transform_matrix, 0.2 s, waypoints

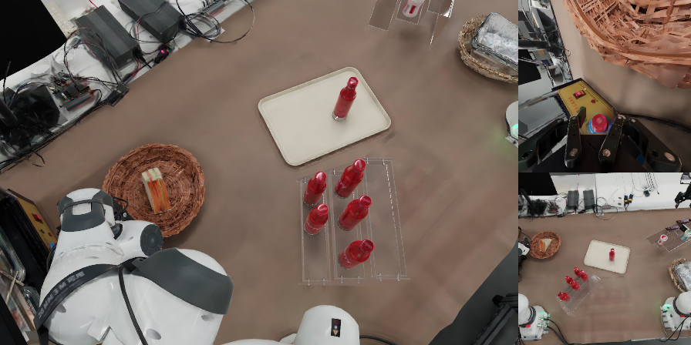R 627 253 72, 64 50 -58, -66 -2 -75, 54. Camera 147 10 1018, 28 -26 -92, -66 -75 0
matrix: 0.388 -0.659 0.644 0.627 -0.863 -0.016 0.504 0.253 -0.322 -0.752 -0.576 0.072; gripper: 0.054

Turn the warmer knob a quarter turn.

matrix: 0.373 -0.671 0.641 0.623 -0.866 -0.005 0.499 0.266 -0.332 -0.742 -0.583 0.075
